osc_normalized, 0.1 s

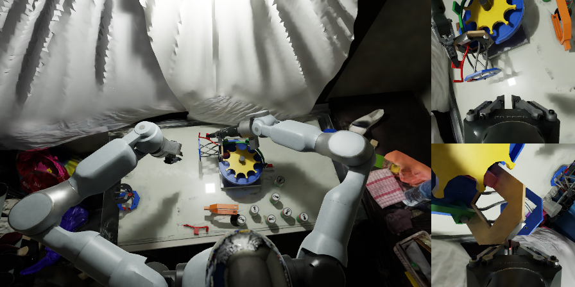R 596 40 193, 22 79 -58, -57 58 58, 5. L 473 161 243, 19 -27 -94, -92 30 -27, 13. Camera 14 46 1230, 46 -3 -89, -8 -100 0

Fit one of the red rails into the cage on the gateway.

[0.000, -0.012, 0.002, 0.000, 0.000, 0.000, 1.00, 0.000, 0.000, 0.000, 0.000, 0.000, 0.000, 0.75]
